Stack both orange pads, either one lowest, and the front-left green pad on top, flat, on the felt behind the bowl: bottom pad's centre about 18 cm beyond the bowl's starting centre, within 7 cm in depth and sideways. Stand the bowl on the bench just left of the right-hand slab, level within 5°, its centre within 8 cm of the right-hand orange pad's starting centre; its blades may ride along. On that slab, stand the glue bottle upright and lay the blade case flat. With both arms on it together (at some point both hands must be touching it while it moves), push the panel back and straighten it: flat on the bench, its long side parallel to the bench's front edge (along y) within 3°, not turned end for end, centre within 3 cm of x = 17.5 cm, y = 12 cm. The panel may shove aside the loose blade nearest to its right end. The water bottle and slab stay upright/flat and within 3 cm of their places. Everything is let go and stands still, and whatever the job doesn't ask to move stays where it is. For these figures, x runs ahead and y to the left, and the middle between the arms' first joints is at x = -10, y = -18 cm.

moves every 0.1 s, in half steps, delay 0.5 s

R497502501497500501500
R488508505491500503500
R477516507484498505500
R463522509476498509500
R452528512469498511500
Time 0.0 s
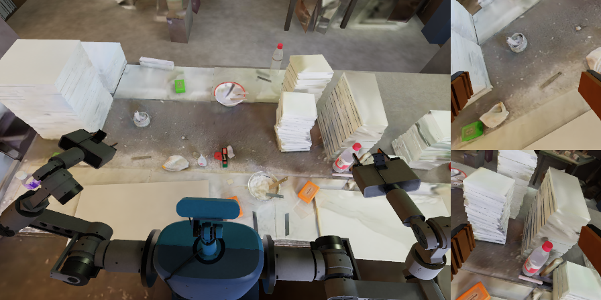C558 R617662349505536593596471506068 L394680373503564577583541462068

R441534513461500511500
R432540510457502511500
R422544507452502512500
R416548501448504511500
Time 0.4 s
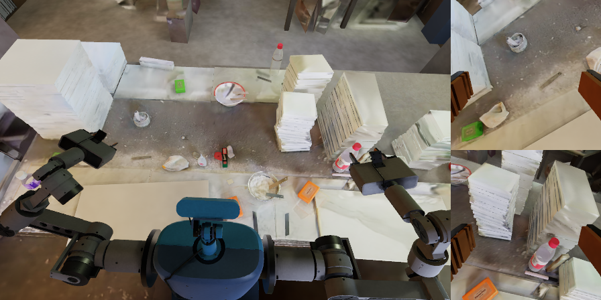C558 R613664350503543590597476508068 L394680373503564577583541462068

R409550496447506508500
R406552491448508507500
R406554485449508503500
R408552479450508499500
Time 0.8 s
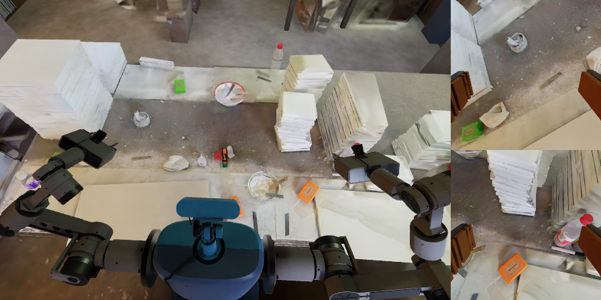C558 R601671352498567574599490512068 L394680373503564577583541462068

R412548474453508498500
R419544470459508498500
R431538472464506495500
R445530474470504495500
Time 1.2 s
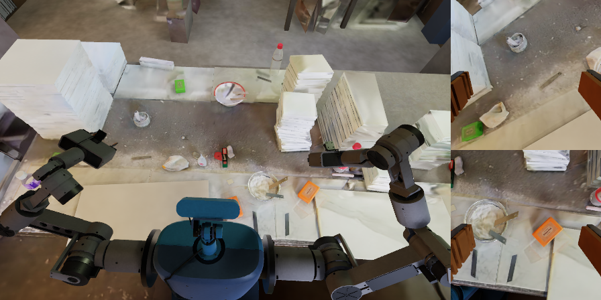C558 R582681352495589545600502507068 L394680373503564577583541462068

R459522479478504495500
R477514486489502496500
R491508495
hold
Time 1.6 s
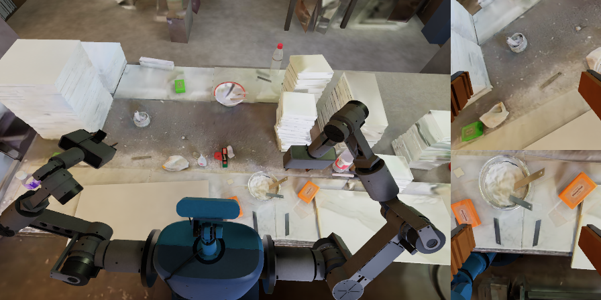C558 R565690347497599514600503498068 L394680373503564577583541462068

hold
hold
hold
R492516506
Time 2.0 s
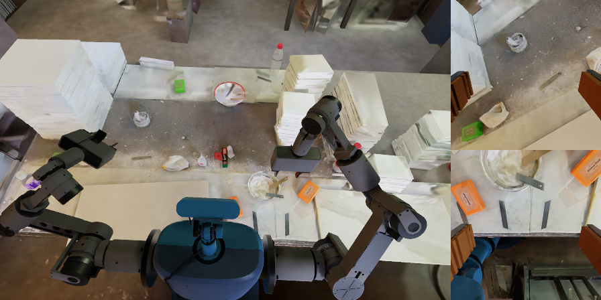C558 R558693343499600502600501495068 L394680373503564577583541462068

R469556524504498493500
R441606540511494485500
R416648541517486485500
R394672523520476490500
R380678496518468497500
R372666462515462507500
R378640434508462515500
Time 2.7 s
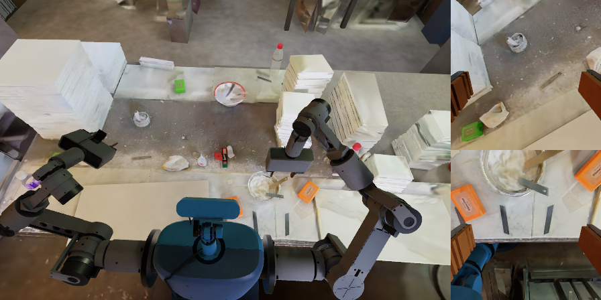C558 R553702347503600504600497496068 L394680373503564577583541462068

R402602425503468516500
R440558445501480511500
R476522476501490504500
R495504496
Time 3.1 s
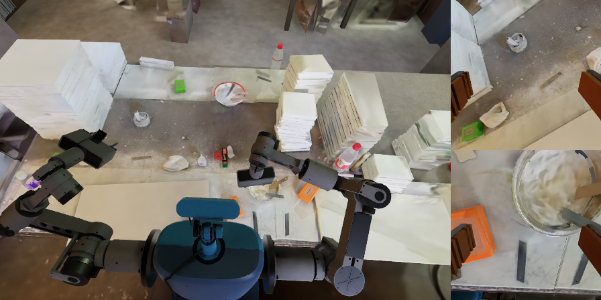C558 R530737350506598519599492513068 L394680373503564577583541462068

hold
hold
hold
R500510500
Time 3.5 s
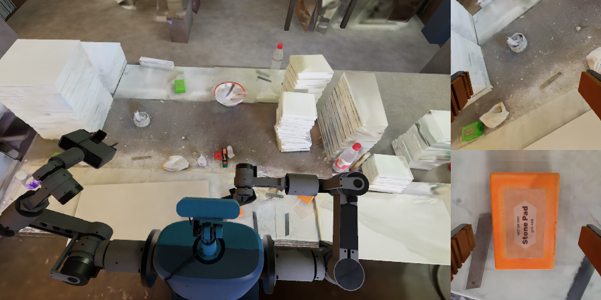C558 R513755338493597521595500531068 L394680373503564577583541462068

R500518500
R500520500502500501500
R499520502
R499522502
R500522500502500501500
R500524500
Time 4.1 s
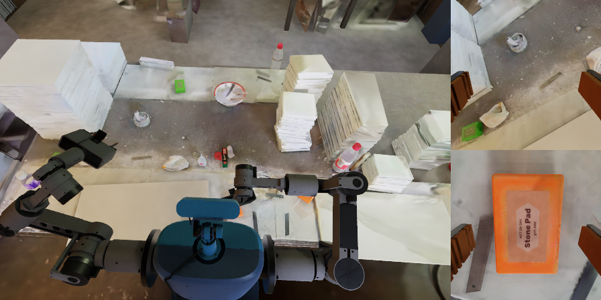C558 R513756338493597522595500532068 L394680373503564577583541462068

R500526500
R500528500
R501528498
R501520498
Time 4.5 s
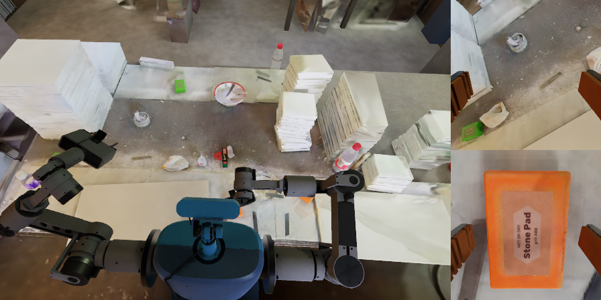C558 R513761339493597523595500532068 L394680373503564577583541462068

R500514500
R500508500500500500494
R501502498500500500494
R500500500500500500487
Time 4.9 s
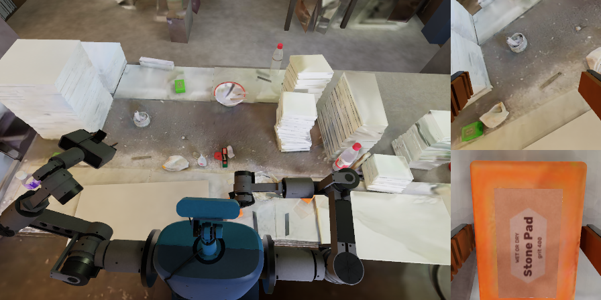C558 R512766339492597524595500532068 L394680373503564577583541462068

R500500500500500500487
R500500500500500500487
R500500500500500500487
R500500500500500500487
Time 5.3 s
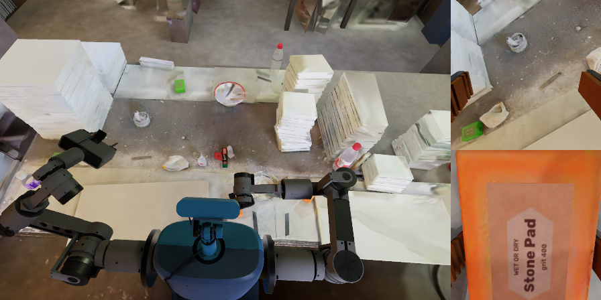C558 R512769339492597524595500532064 L394680373503564577583541462068

R500500500500500500494
R500500500500500500494
R500488500500500500494
R500476500500500500504
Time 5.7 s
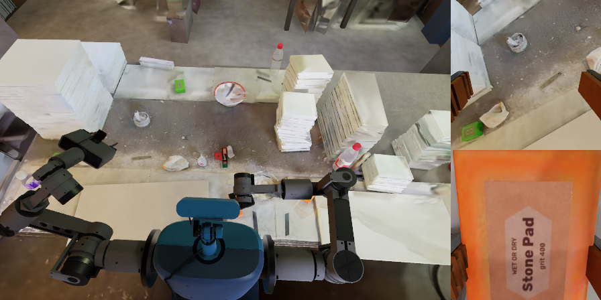C558 R512769339492597524595500532054 L394680373503564577583541462068

R500472500
R500472500
R499472502
R500472500
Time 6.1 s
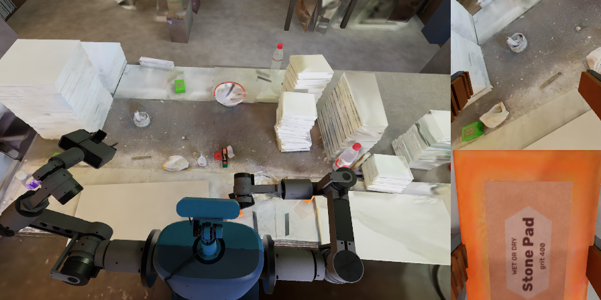C558 R512769339492597524595500532055 L394680373503564577583541462068

R501476504496486499500
R501482509492472498500
R503484509490470497500
R501484509490468497500
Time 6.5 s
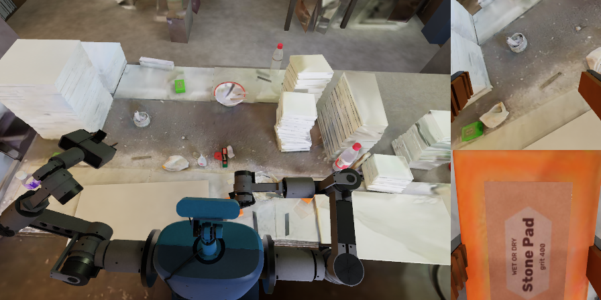C558 R513763338492597523595500532055 L394680373503564577583541462068

R501484509490468497500
R502482507490470497500
R502482507490470497500
R501484509490468497500
